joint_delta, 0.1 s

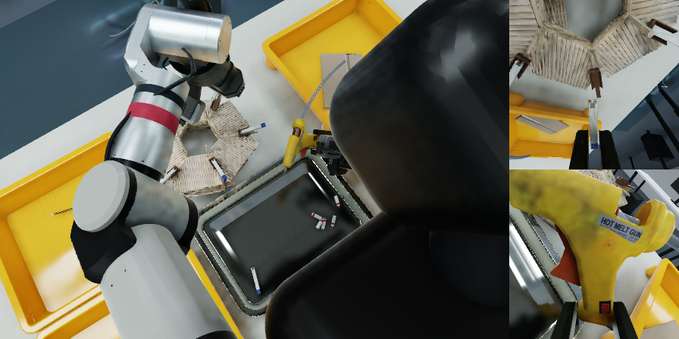R joints 5 -27 17 -113 -29 18 -140, 302 -156 85, 74 40 -54, 66 -60 46, 29. L joints -91 23 -49 -55 62 74 -70, 486 -38 192, 16 -27 -95, 92 40 4, 6. Camera 89 156 891, 28 -19 -94, -57 -82 0

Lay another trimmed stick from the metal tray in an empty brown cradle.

R500500500500500500500471 L494494513534501491460494
